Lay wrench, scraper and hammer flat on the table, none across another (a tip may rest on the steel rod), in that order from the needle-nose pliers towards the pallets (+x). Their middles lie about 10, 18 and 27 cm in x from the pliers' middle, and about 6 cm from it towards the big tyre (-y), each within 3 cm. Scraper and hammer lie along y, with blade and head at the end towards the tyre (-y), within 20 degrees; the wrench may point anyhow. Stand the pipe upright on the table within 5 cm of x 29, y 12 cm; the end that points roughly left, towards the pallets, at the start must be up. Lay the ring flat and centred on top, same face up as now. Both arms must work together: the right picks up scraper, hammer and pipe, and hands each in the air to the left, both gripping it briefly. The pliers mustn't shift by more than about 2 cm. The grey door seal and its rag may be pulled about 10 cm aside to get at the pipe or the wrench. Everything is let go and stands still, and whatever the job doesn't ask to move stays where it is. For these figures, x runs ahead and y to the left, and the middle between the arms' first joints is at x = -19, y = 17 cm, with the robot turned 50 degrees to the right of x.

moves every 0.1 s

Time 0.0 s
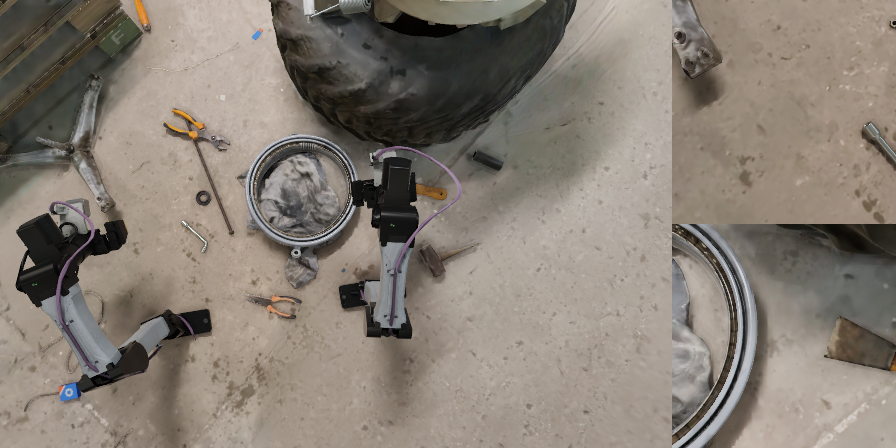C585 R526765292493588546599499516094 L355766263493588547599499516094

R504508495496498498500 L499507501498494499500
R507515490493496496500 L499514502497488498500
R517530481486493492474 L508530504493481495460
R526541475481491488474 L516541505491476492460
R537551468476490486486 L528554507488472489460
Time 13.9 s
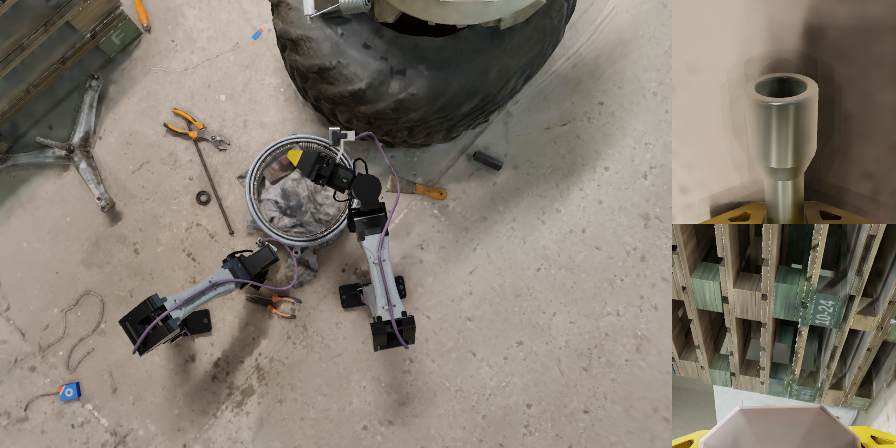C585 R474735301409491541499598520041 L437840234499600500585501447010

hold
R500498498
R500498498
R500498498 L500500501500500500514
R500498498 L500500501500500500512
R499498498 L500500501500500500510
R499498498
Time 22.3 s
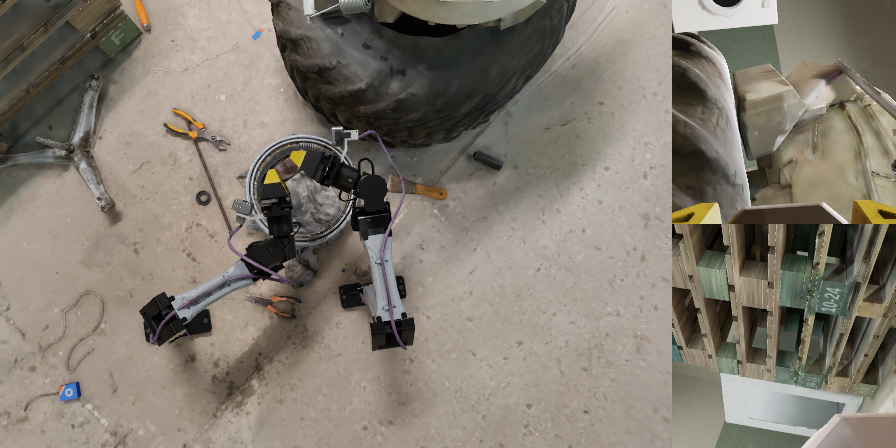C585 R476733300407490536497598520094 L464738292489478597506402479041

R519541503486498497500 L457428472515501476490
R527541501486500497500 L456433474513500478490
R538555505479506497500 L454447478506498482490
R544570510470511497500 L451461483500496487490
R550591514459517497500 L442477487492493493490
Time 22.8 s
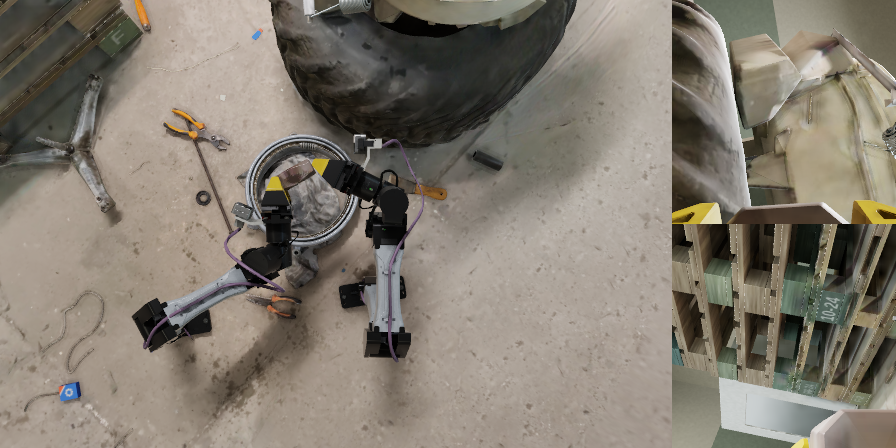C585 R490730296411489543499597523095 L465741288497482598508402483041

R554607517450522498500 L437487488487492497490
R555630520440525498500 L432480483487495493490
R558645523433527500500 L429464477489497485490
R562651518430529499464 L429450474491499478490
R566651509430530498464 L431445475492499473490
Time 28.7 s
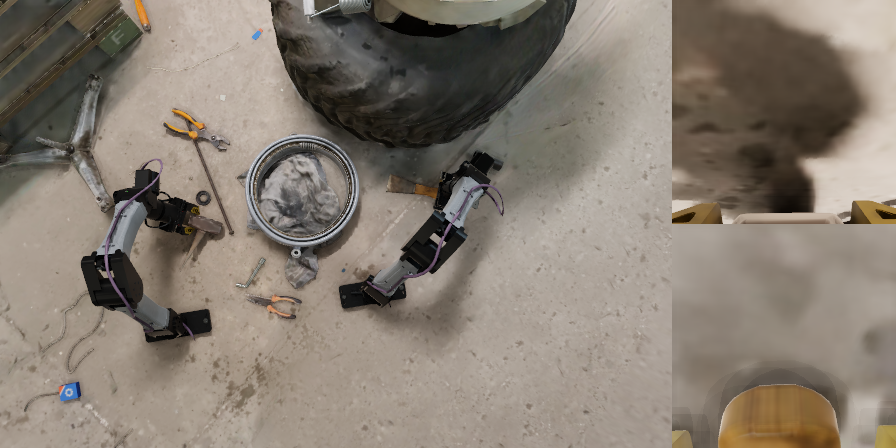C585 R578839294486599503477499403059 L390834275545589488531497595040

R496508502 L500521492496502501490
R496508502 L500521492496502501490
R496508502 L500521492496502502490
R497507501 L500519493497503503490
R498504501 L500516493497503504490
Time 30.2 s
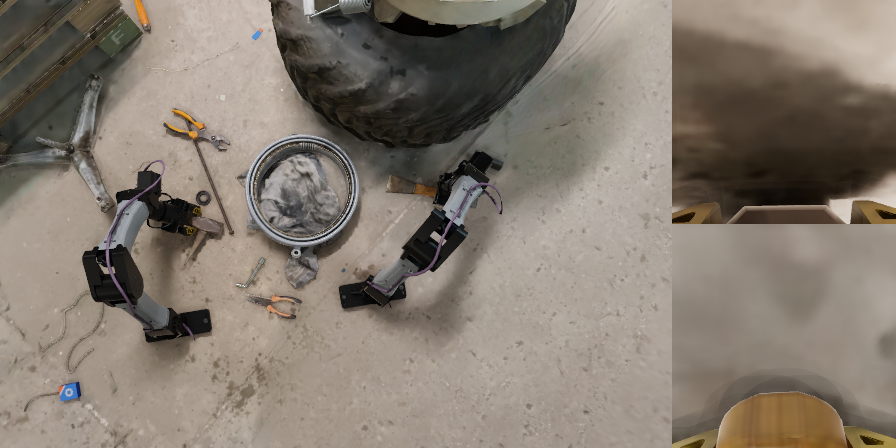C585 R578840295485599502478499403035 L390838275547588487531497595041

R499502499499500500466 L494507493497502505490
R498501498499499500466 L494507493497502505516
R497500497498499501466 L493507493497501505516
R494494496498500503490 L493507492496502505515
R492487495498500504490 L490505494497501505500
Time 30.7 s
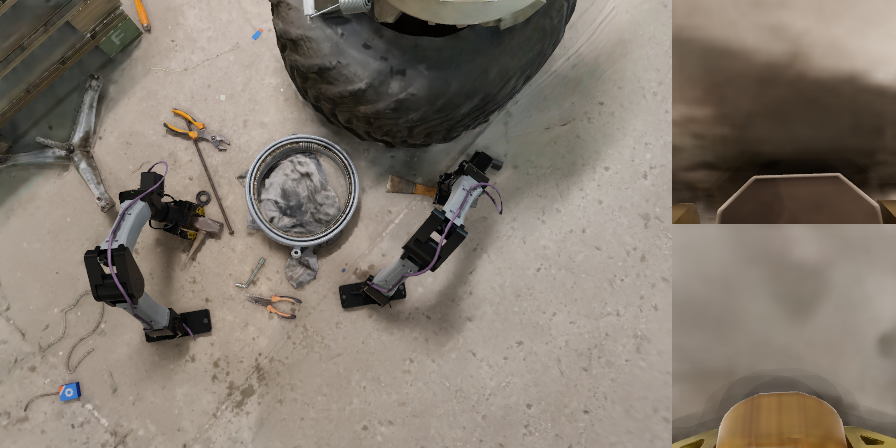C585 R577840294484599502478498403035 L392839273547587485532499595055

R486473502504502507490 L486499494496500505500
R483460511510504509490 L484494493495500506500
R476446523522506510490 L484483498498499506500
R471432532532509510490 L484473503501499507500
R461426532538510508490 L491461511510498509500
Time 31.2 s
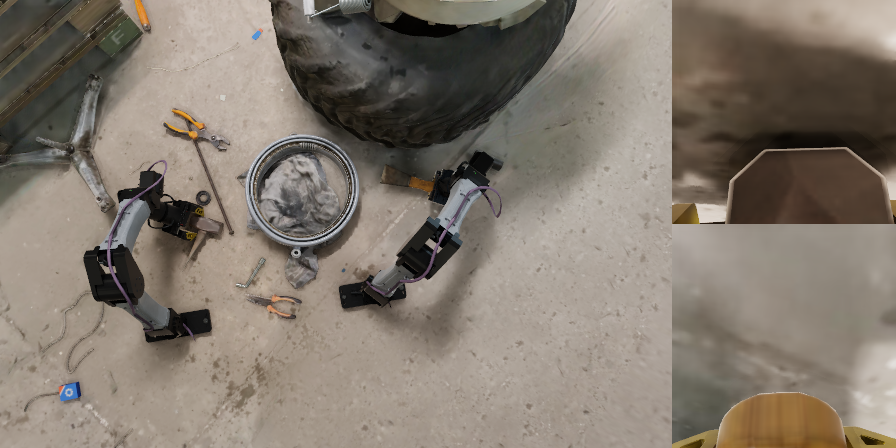C585 R570829298475595519471511405035 L392836272547586482533501594055

R454429530539510506490 L497451519520498510500
R449435530539508501490 L509443524530498512506
R449437533540508495490 L519443525536498513506
R448435536544508489490 L525447523538497513500
R448431538548510485490 L524448525540495512500
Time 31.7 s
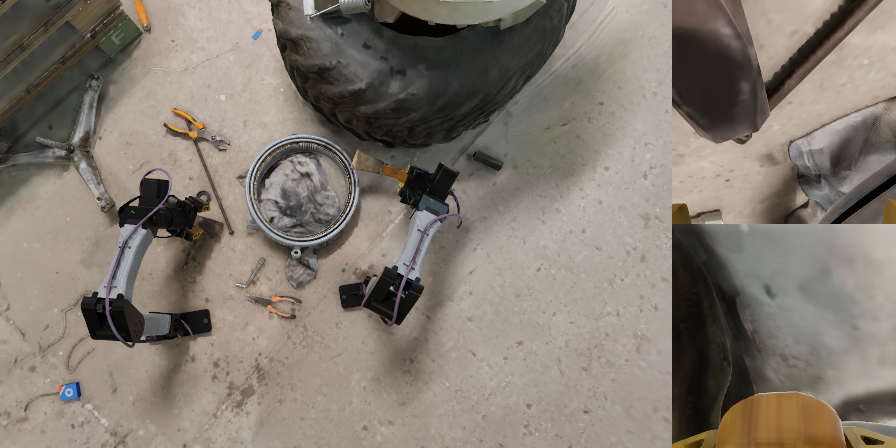C585 R545811304479580556467548419035 L405814274543590510539471587061

R446427536552511485490 L523445530543492510500
R447423535556512487490 L522442533546490509500
R449421526558513492490 L523438535547489507500
R452418519560514497490 L523434536549488505500
R457419506557516501490 L523430536550487502500
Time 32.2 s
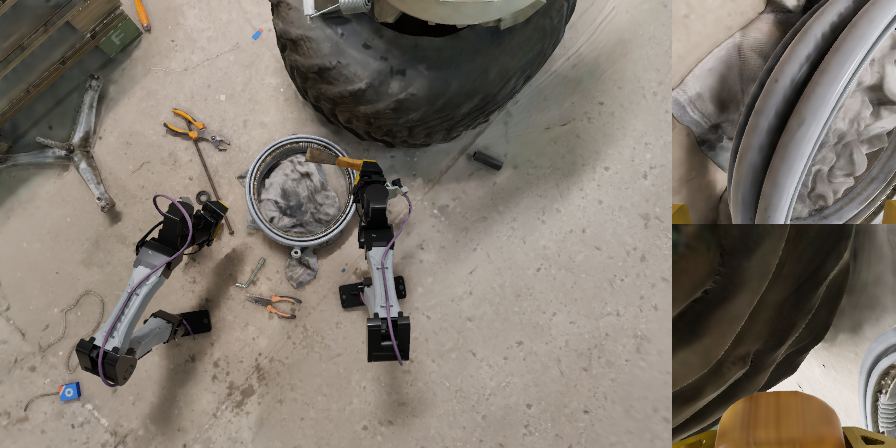C585 R514800309486544589476586454035 L423796274541579546546438564061

R460418497555518505490 L523426534551486499500
R461423488546518507490 L525419533552485495500
R461429483538519509490 L526412531553485492500
R459435480528517510490 L527410531551485490500
R458441477521515509490 L527408530549485489500
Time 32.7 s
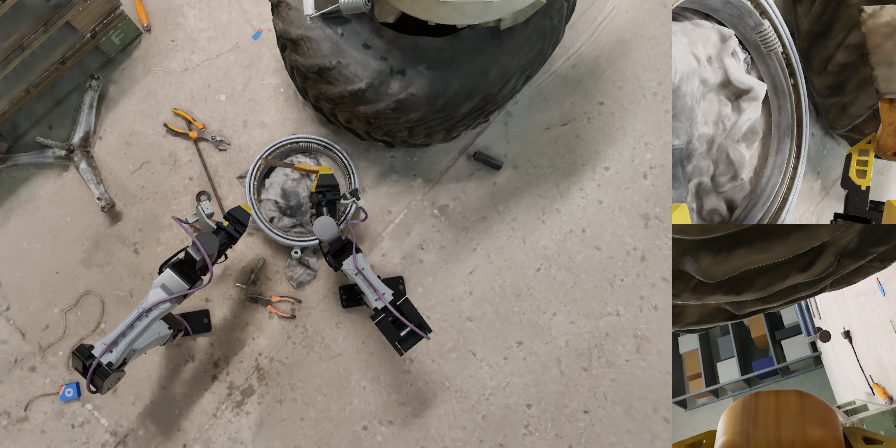C585 R486788303489509599476596489035 L442778275545547575544415527061

R464439479516512510490 L524418530543486490500
R469437482514509512490 L523432530537486492500
R483448487511507512490 L516445528529487493500
R492461490508506510490 L510449525524487493500
R501472495506505507490 L500450522519488492500
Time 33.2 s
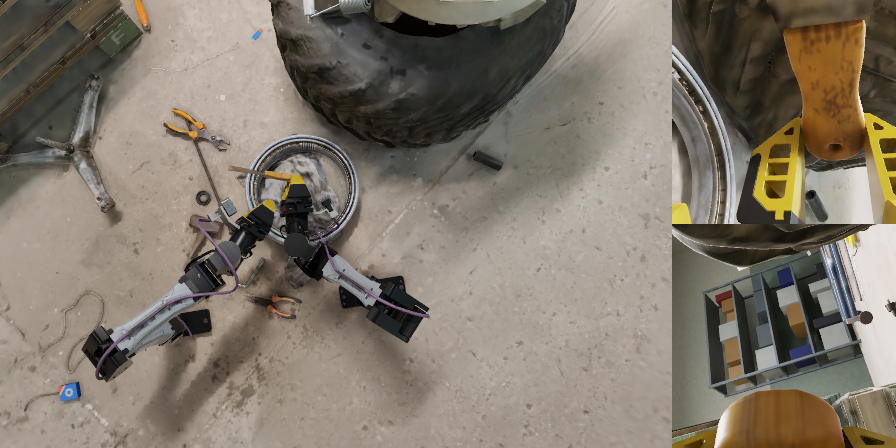C585 R471776296491499600470595499035 L456772279547527584545411503061

R504476498506504506490 L493454519516488492500
R506477500506503506490 L488457517514488492500
R505477500505503506490 L487461515512488492500
R505477499505502506490 L487464515511489493500
R504478499505502506490 L487465515510489493500
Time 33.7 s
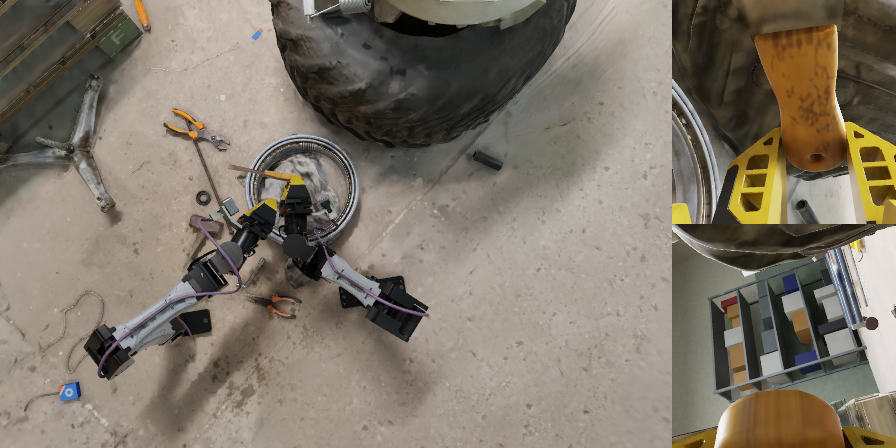C585 R471775296493497600469595500035 L457769280546523586545411500061

R504480499505501505490 L486464515510489492500
R503484499504501504490 L486464515510489492500
R503489499503500503490 L487468513509490493500
R502493499 L489477509507492494500
R501498499 L491486507505494496500
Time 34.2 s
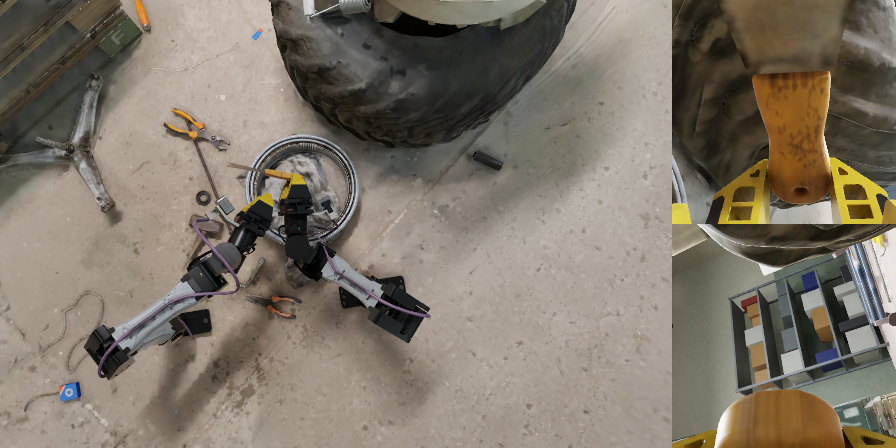C585 R472770296495493600464593505035 L456762282541514590540408496061

L493493505503496498500
R500503501 L496497502
R499503501
R499503501 L500502499
R500503500 L501503499
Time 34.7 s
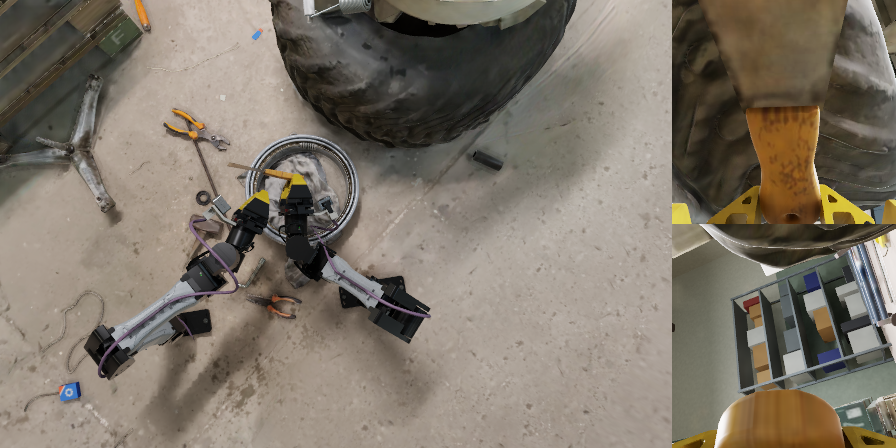C585 R472770296495493600464593505035 L454760283539511592539408495061

R500503500 L501503499
R500503500 L501503499
R500503501 L501503499
R499503500 L501503499
R499503500 L501503499
R499503500 L500503499
R499503500 L500503499
R499503500 L500503499
R499502500 L500503499
R500502500 L500502499
R500502500
R500502500
R500502500
R500502500
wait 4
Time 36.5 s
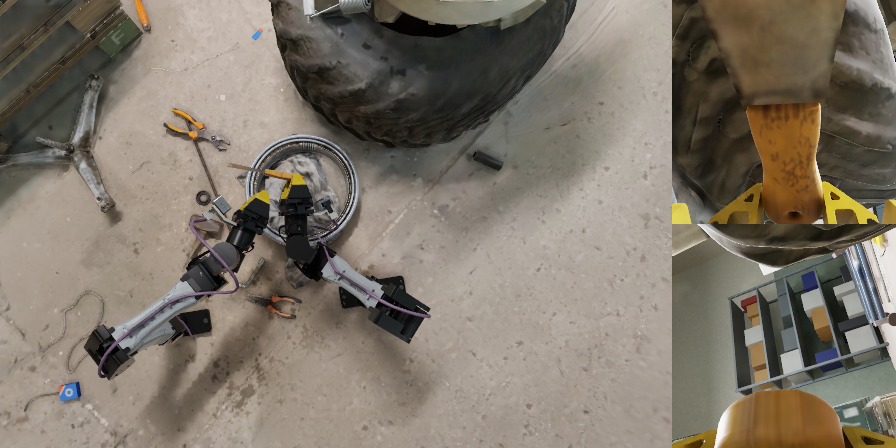C585 R472770296494493600465594505035 L454761283539512591539408495061

hold
L505494505501501496500
L510489510503503493500
L515494524502502494500
L519500536501500495500
L518501538500499496500
L515500532500499496500
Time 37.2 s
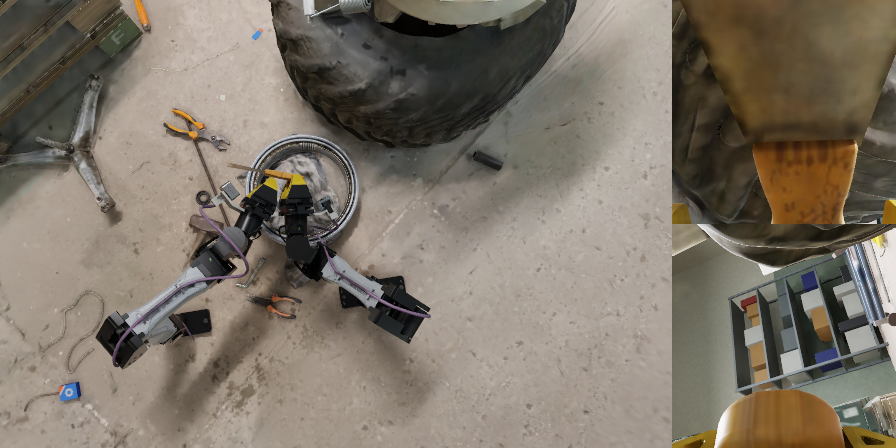C585 R472770296494493600465594505035 L459764292539513591539408496061

L509494521501499495500
L506491514502499495500
L505490509502499495500
L504491508502500495500
L504491507501500496460
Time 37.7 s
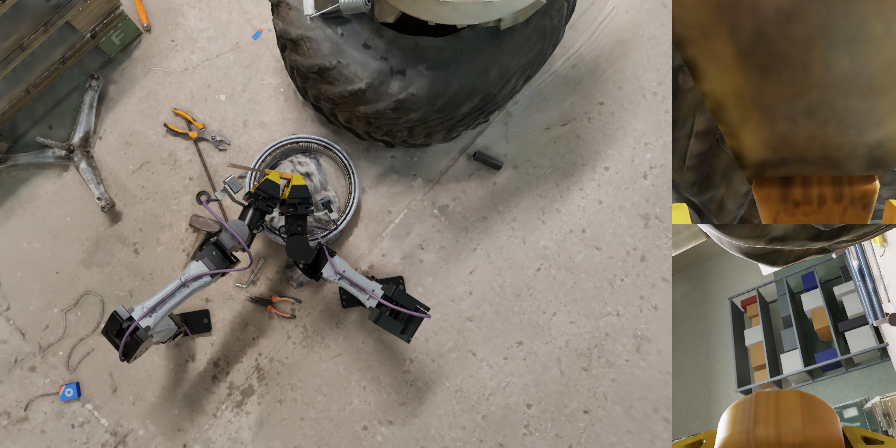C585 R472770296494493600465594504035 L460765295539513591539408496052

L503492506501499496460
L503492506501499496460
R501497500 L502496507500499497469
R501497500 L502496506500499497469
R500497500 L501496505500498497469
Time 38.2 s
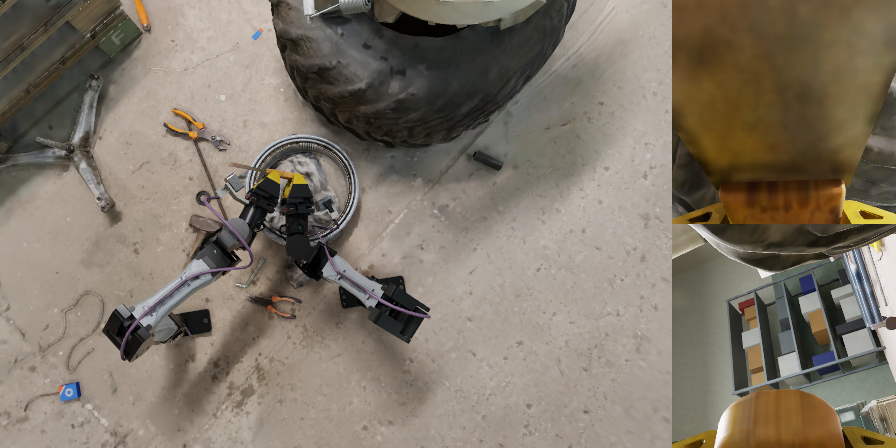C585 R473771296495494600466594504035 L461764296541512590538408495031

R498497499 L499496504500498497490
R497497498 L498496503501498497490
R497497498 L497496503501498497490
R496497498 L497496503501498497490
R496497498 L497496503501498497490
R497497498 L497496503501498497490
R497497498 L497496503501498497490
R496497498 L497496502501498497490
R496497498 L497496502501498497490
R496497498 L497496503501498498490
R496501499500499500532 L497491503502498496490
R496504499499499498532 L497486502503498495490
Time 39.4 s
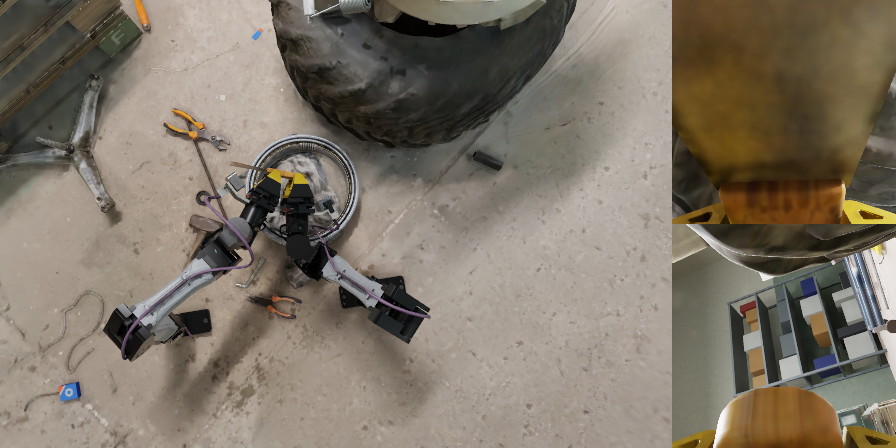C585 R472771296495493600465594505051 L461763297540511591536407496031

R498504498499500498528 L497487502503498496490
R505506500498503497500 L500490498503501499490
R510507495498505497500 L501494496502503501490
R514508489498507497500 L500496495502504503490
R515511478498506496500 L498500495500505505490
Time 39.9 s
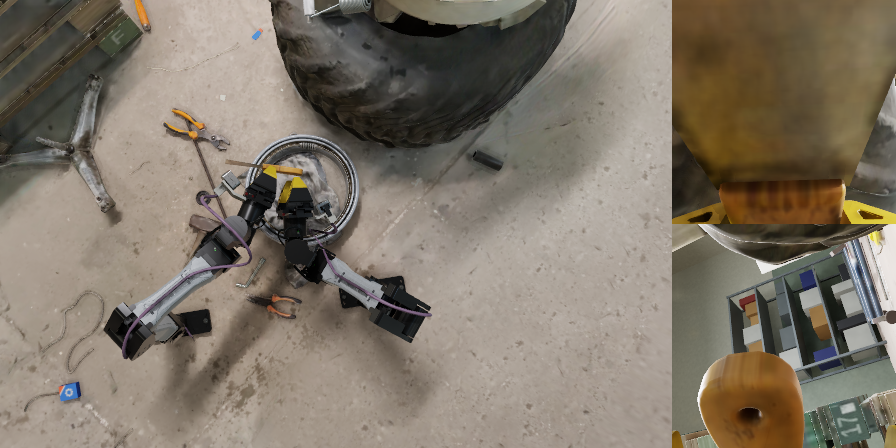C585 R471771292494493600465593504065 L459761299537509592531405497031

R515513471497505495500 L497503494499507508490
R517520474495502489500 L491516488494510515490
R520527482492501484500 L486526482489514521490
R532536499488501479500 L475537470484519528490
R540542510484501477500 L466546460480522533490
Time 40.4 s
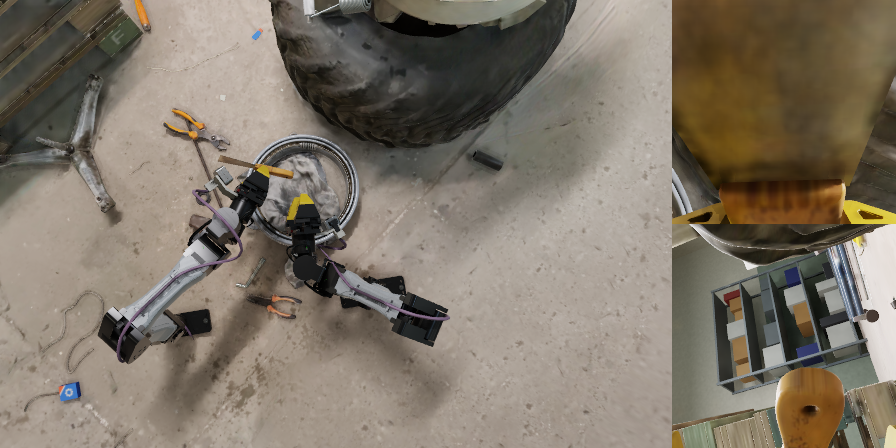C585 R478775284492498600471596500065 L452767299540524588544410505031

R555545522479504479500 L461554450478526537490
R563549528475505481500 L460559443476529539490
R567550527471504485500 L462563435474532538490
R566547524468502489500 L463565429472533537490
R566538520467502494500 L464565425472535535490
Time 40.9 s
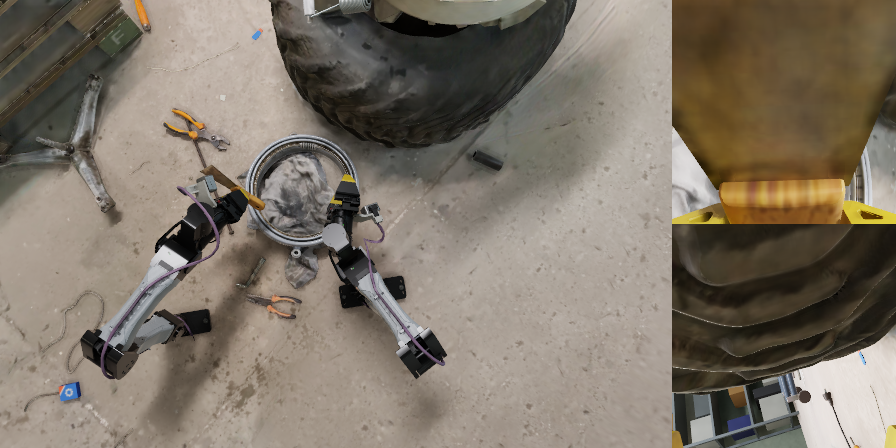C585 R507785296507523597482596478065 L436783285541562566576436513031

R566531517466502497500 L463563422471535534490
R568529513465502500495 L462559422471535532490
R570530511464501501495 L462556421471535530490
R572533506464501503500 L463554424471535528490
R573533502465500504500 L465554427470535528490
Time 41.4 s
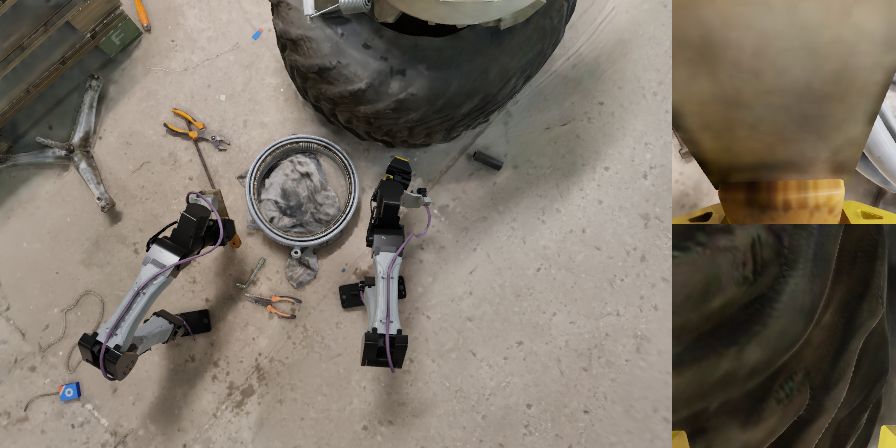C585 R541792306520558579474581447061 L423801266529591531595470501031

R573530498466499505500 L470556431468535528490
R574529497468499506500 L473556434467535527490
R574530496469498507500 L479552440467535526490
R573531494470498507500 L484546443468536524490
R572531492472497508500 L489539449470534521490
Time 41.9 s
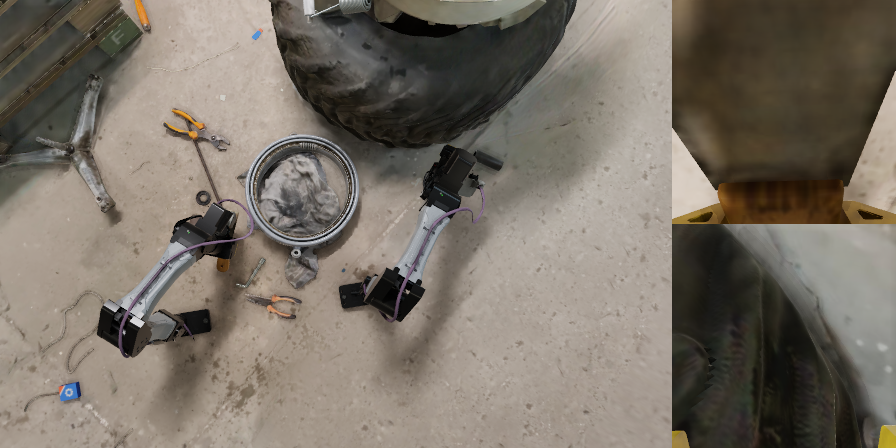C585 R575800311519582554465557426061 L418822252503600493596495474031

R572530491473497508500 L492530456473531518490
R571531489476497508500 L494518465479524513490
R569533488478498508500 L494511469482520509490
R559535485481498507500 L492503472485514507490
R552535484483499507500 L491499473487511505490
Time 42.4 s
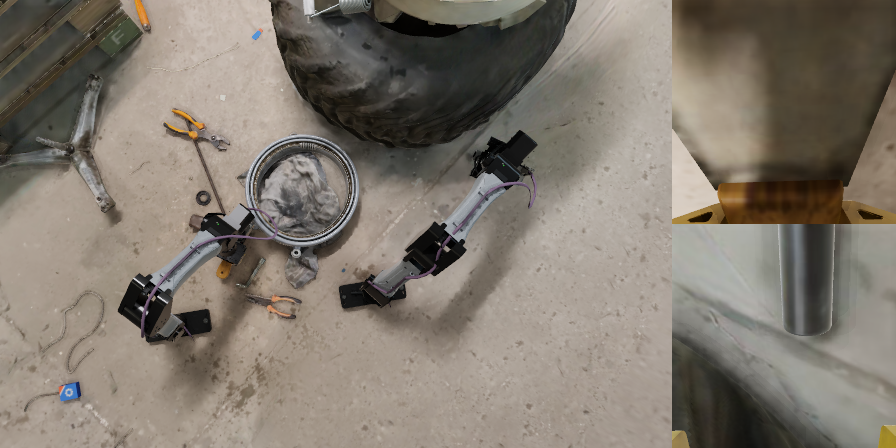C585 R607809316515592536462539416061 L420832247488597479589502455031

R537531482486499506500 L490496474488509504490
R527526483489500505500 L490495474489508504490
R513520481491500505500 L490495475489507504490
R508515483492500504500 L490495474489507504490
R504512483493500504500 L490495475489506504490
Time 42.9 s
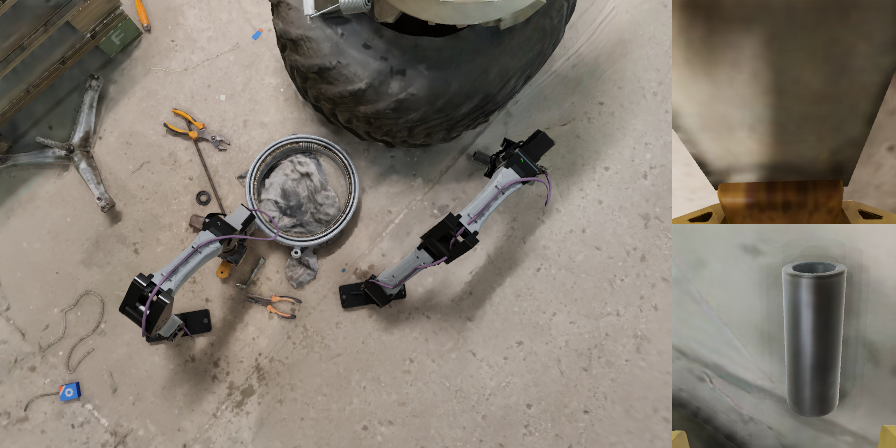C585 R616814316513594532462534414061 L420832247487597479588502453031

R503511484494500504500 L490495475489506504490
R501511483494501504500 L490495476489505504490
R501511483494501504500 L490496480491503503490
R501511484494501504500 L492497484493502502490
R501511484494501504500 L494498488495501502490
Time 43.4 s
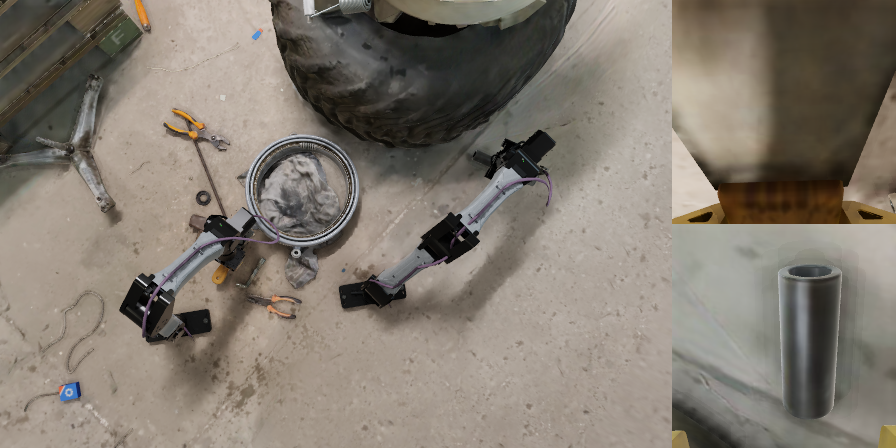C585 R616815315512595530462533413061 L418831242482595472585501448031

R501510486495501503500 L497498493
R501507490496501502500 L499498498
R500503495
R499502498
hold
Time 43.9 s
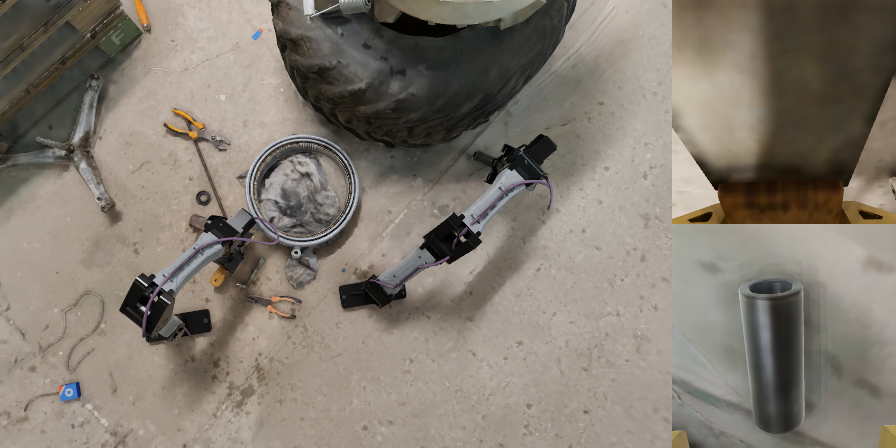C585 R616817312510596526460528413061 L417830241481594470585500448031

hold
hold
hold
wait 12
R503502505501500499500 L503507503502499498490
R505505510502499498500 L505513506503500497490
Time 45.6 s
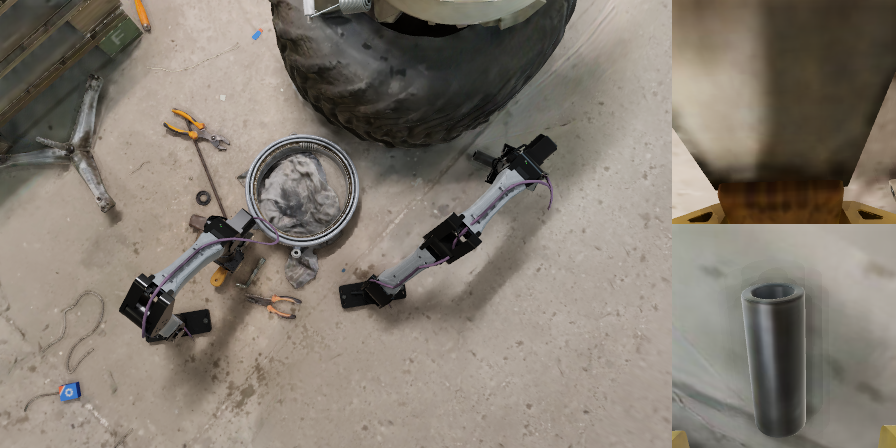C585 R617817312511596527460529413061 L417831241482594471585500448031

R507515515502499498500 L504520505502500498490
R507525518502499498500 L503523503
R505534518 L501523500499500500490
R503539517 L499522498498500502490
R500541513499499501500 L500517498497500502490
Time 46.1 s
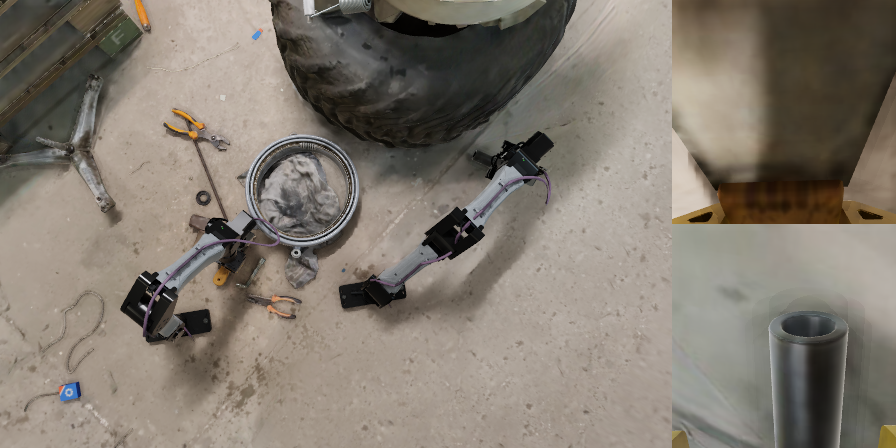C585 R620826317513595529462532413061 L417836241484595473585500448031

R498542509498500502500 L499513498497500502490
R497535506498500503500 L499510499497499502490
R496526504498500502500 L499509498497500502490
R496518503 L499509498497500502490
R495513502 L499508498
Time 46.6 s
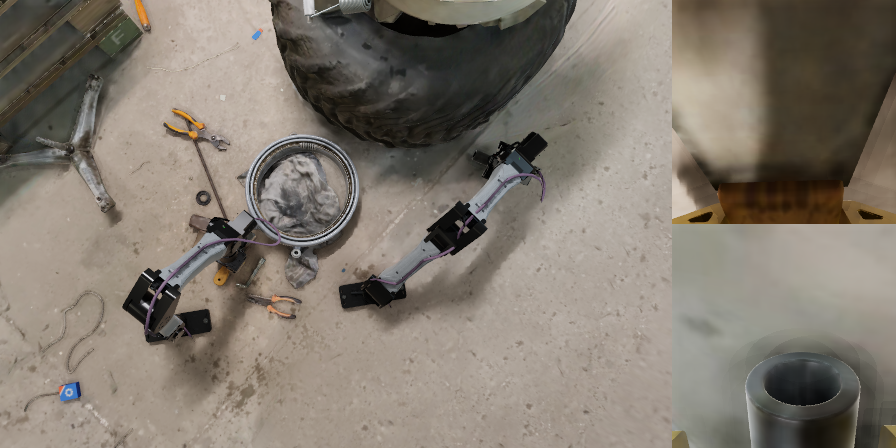C585 R621835319512595528462530413061 L417838241483594472585500448031

R494512501 L499506499
R493512500498500502500 L500503499
R493510500498500502500
R494510500498500502500
R494510500498500502500
R494510500498500502500
R494509499498500502500
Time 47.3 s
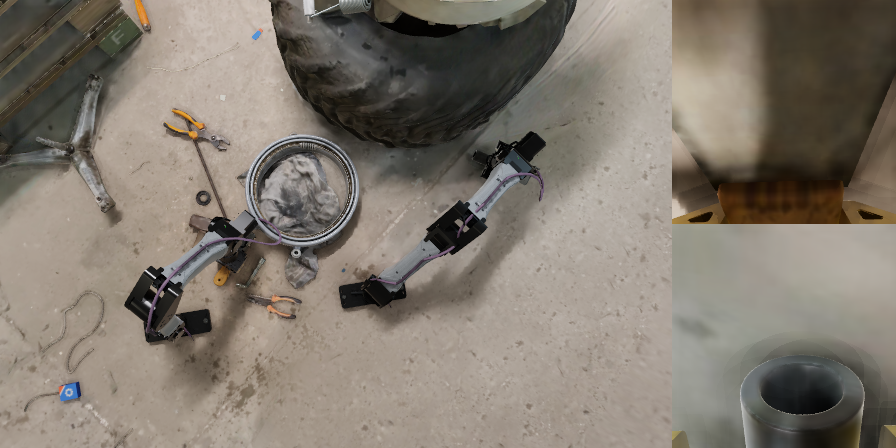C585 R620837320511595528462530413061 L417839241482594471585500448031

R496506499
R498504498
R499501498
R499500499
hold
hold
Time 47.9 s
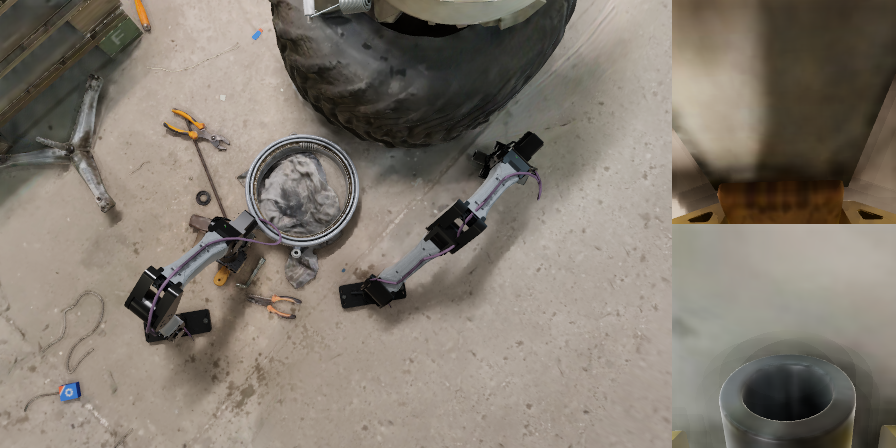C585 R619838320510596527461529412061 L417839241482594471585500448031

R500499499500500501460 L500501500500500500516
R500499499500500500460 L500501500500500500516
R500499499500500500460 L500500499500500500514
R500499500500500500468 L501497500500499500500
R499498499500500501468 L501491499499499501500
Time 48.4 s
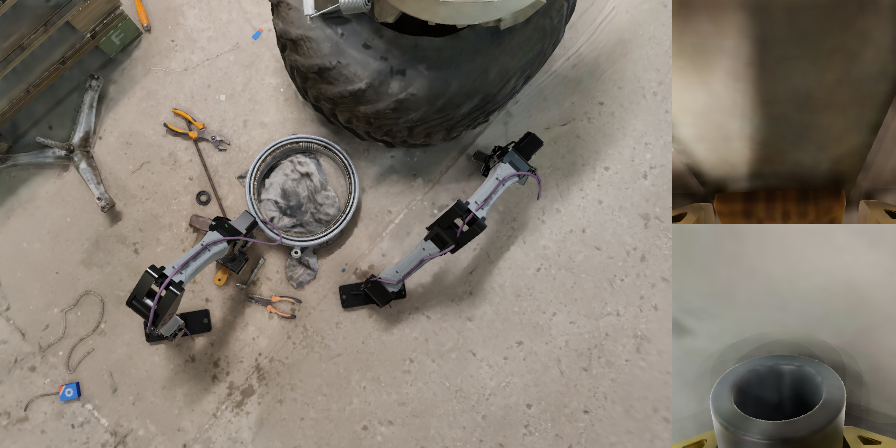C585 R619838319510596526461528412034 L417840241481594470585500448045

R498497498500499501468 L501486498497499502500
R496489497499499502490 L505475501
R494481497 L509466503498499500500
R488468495500498504490 L513457507501497495500
R484455496502496504490 L515452508503495491500
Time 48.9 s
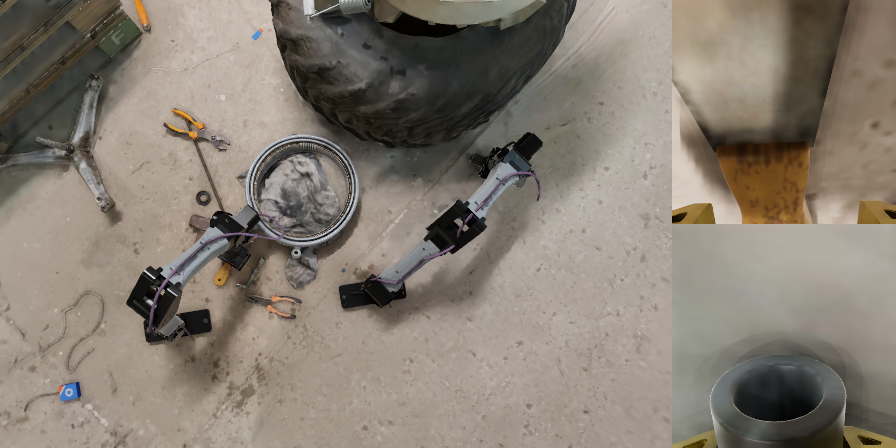C585 R616838316505598521460522411034 L421832244484594469586498449045

R472444494504494504490 L517448514507491484518
R461433493506492504490 L521444519511489479518
R444426489508490505490 L522443525512487476510
R432423487509489506490 L525445528512487474500
R424431488510490506490 L528448531511488473500
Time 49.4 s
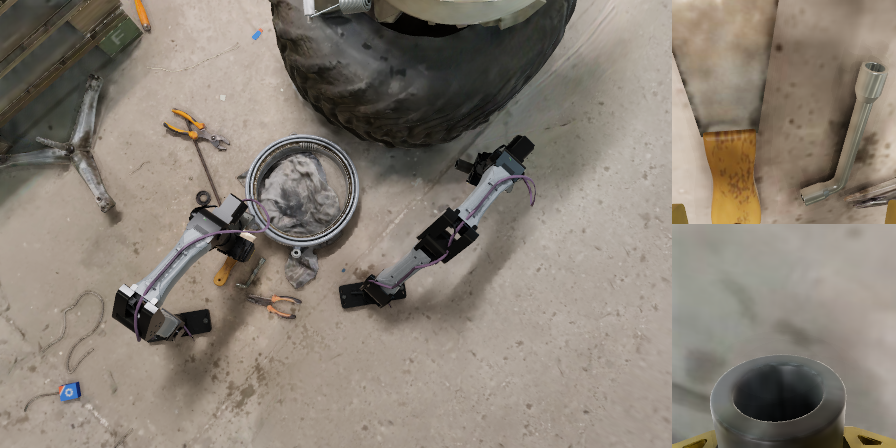C585 R599824309494598519465516408034 L428815252511597480589481459062

R421439490510491507490 L531450533510489472500
R419447494510492507490 L536452538510490472500
R418450498511493507490 L538453540510491471500
R416452501512494507490 L540456542509491472500
R415453503513495507490 L540460543507492473500
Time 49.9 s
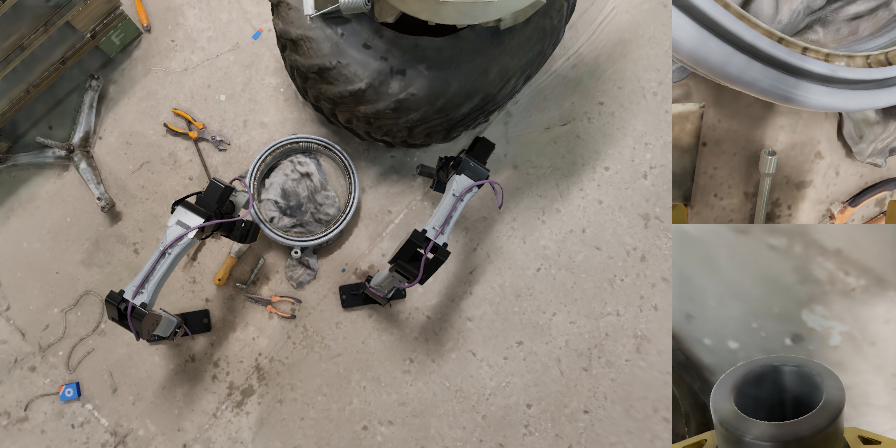C585 R567812304484596521475516405034 L439800266542590492584458467062

R415455504513495508490 L540464545506493474500
R415457505513495509490 L540464546506493474500
R416459507513495510490 L539462546506493474500
R416460508513495511490 L539458547507493474500
R415460510513494512490 L538455547508494473500
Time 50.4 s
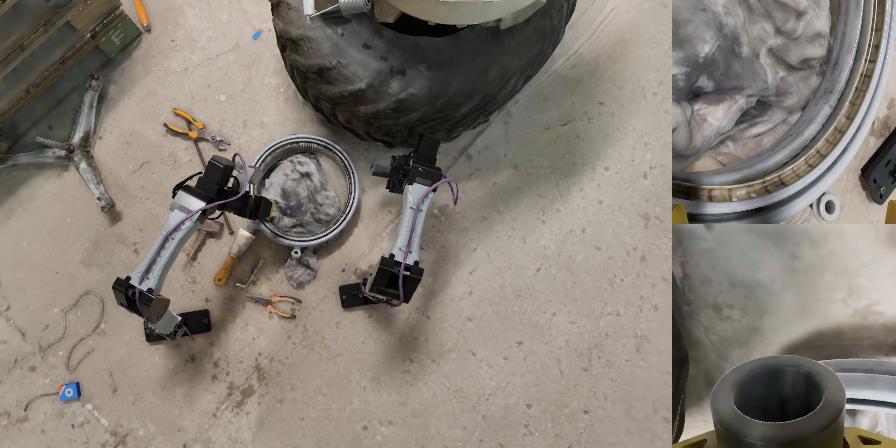C585 R533802304473593524484520403034 L452792281564577499574438472062

R415460512513494513490 L537454547508494473500
R416462512512493513490 L536454546508495474500
R418464512511492513490 L535454546508496474500
R429466510510493512490 L532458542508497477500
R438465510510494511490 L528462539507497479500
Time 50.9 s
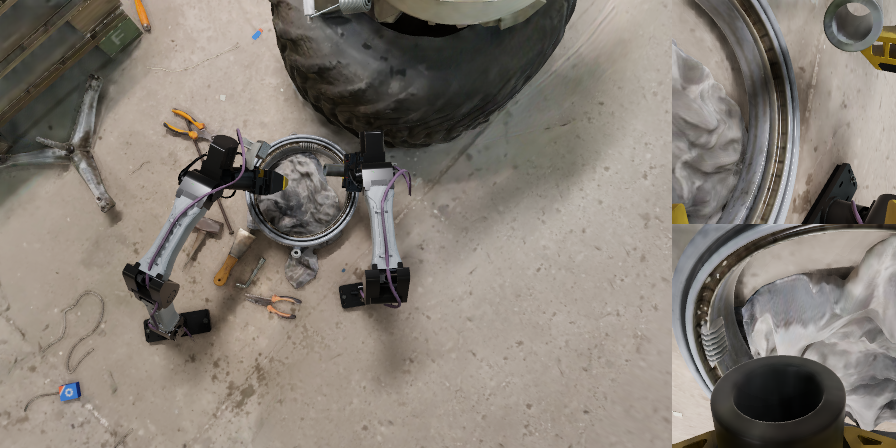C585 R502798304462590521496521402034 L464783296581558507558423475062

R456467511510496509490 L521469531506498483500
R467470512509497508490 L516474525505498486500
R480475512508498507490 L509477518505499490500
R486477511508499507490 L506478514505499492500
R490478510508499506490 L504479511506500493500
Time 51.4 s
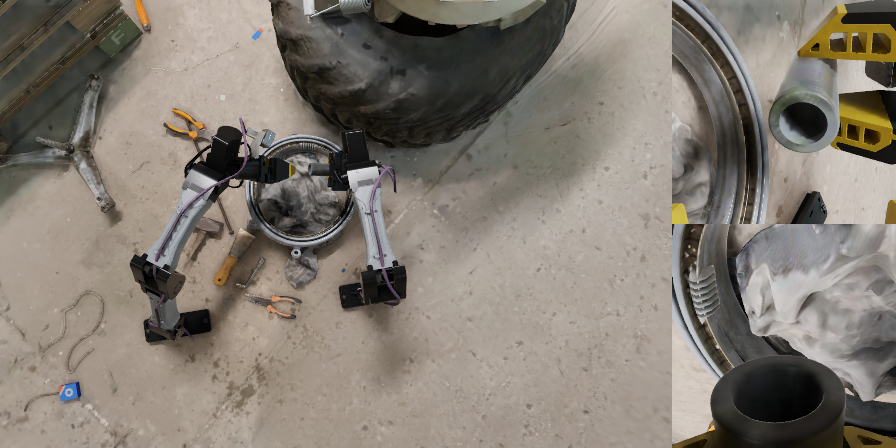C585 R494796304460589521498522402034 L468781302586551508551417477062

R490477510508499506490 L502480509507500494500
R490477510508498506490 L502481508507500494500
R490477510509498506490 L501482508507500495500
R491479509508498506490 L501482507506500495500
R494485505506499504490 L501483507506500496500
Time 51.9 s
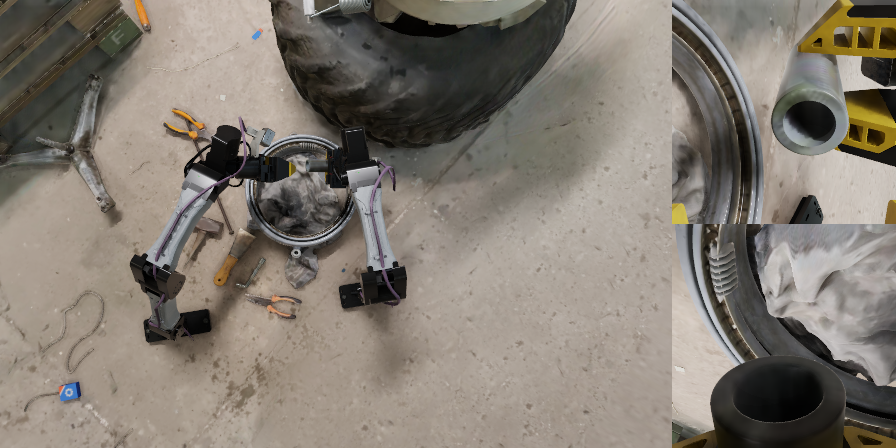C585 R493793306456587525497526403034 L468780303587549509550417476062

R496489502504499503490 L501484506505500496500
R498492500503500501490 L501486504505500497500
R500493500 L501491502503500498500
R501494499 L500495500
R501496500 L500496499
